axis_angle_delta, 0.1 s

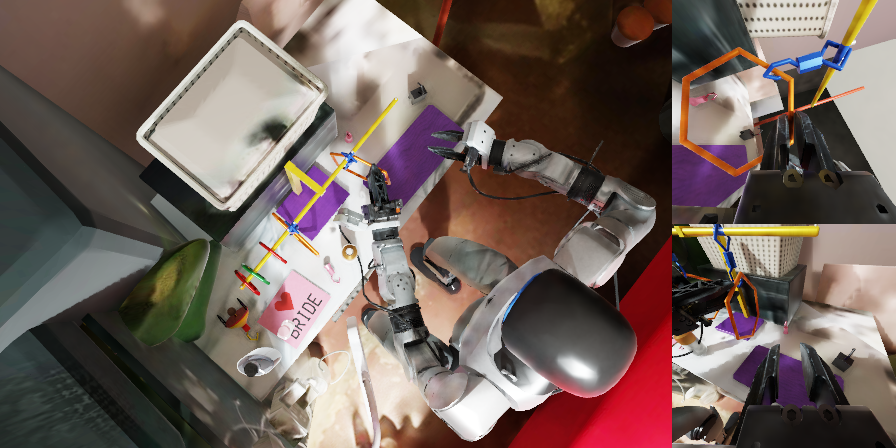R 282 -213 146, 88 36 -32, 37 -93 -1, 20. L 338 -93 167, 74 -65 15, -27 -9 96, 6. Camera 246 141 1170, 8 -11 -99, -78 -63 0

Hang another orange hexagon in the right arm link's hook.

right position: 0.0 0.0 0.0; rotation: -0.94 -0.07 0.34 0.1; gripper: 2.0
left position: 0.1 1.0 -0.3; rotation: 0.32 0.57 0.75 0.5; gripper: 0.0
